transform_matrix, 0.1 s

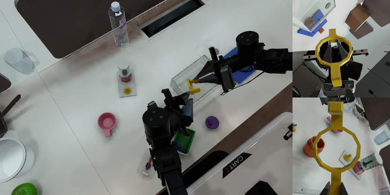R 356 -32 165, 27 91 -32, 78 -1 63, 12. L 312 57 215, 32 -90 -29, 71 2 71, 25. Camera 206 291 772, 30 -21 -93, -57 -82 0
right matrix: -0.566 0.777 0.274 0.356 0.419 -0.015 0.908 -0.032 0.710 0.629 -0.317 0.165; gripper: 0.012
left matrix: 0.630 0.706 0.324 0.312 0.438 0.023 -0.899 0.057 -0.642 0.708 -0.295 0.215; gripper: 0.025

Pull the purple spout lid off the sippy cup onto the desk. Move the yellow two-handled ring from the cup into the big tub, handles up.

right matrix: -0.268 0.909 0.319 0.359 0.487 -0.158 0.859 -0.042 0.831 0.385 -0.401 0.161; gripper: 0.000
left matrix: 0.624 0.714 0.318 0.302 0.438 0.017 -0.899 0.079 -0.647 0.700 -0.302 0.219; gripper: 0.026
